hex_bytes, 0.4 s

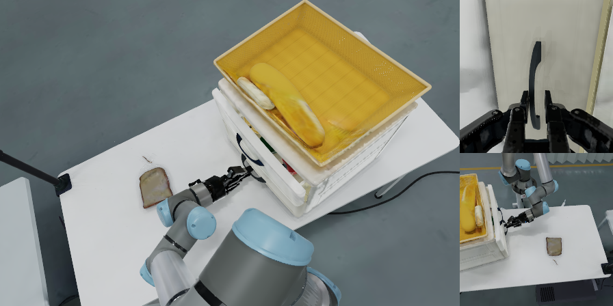R -85 950 346, 75 40 53, 33 -92 23, 22. Camera 1053, -14 91 40, 99 15 0

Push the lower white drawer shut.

7FA8465628097FD7FA270
